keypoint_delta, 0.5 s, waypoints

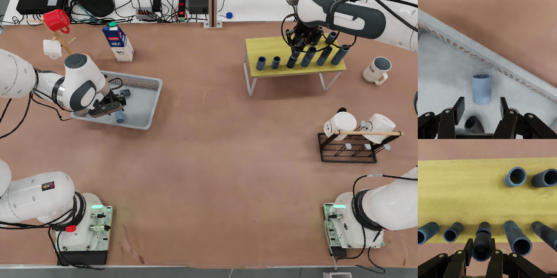R 332 779 677, 1 100 -2, 100 0 8, 30. L -432 992 525, -1 100 1, -94 0 -34, 57. Camera 1046, -1 93 36, 100 1 0

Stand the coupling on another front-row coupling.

R499509499532499505474499500 L502534500505499500497499497
